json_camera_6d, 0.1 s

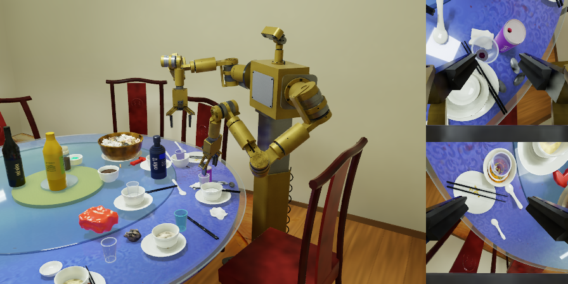R -183 -81 2163, 0 94 34, -100 3 -9, 89. L -18 132 1854, -9 68 73, 64 -53 56, 68. Camera 877, 0 -94 -34
{"right": {"position": [-0.183, -0.081, 2.163], "rotation": [0.097, 0.338, -0.936, -0.995, 0.033, -0.091], "gripper": 0.089}, "left": {"position": [-0.018, 0.132, 1.854], "rotation": [-0.763, -0.518, 0.387, 0.641, -0.525, 0.560], "gripper": 0.068}}

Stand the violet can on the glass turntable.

{"right": {"position": [-0.183, -0.081, 2.163], "rotation": [0.096, 0.338, -0.936, -0.995, 0.030, -0.091], "gripper": 0.091}, "left": {"position": [-0.022, 0.125, 1.868], "rotation": [-0.628, -0.619, 0.471, 0.774, -0.439, 0.455], "gripper": 0.070}}
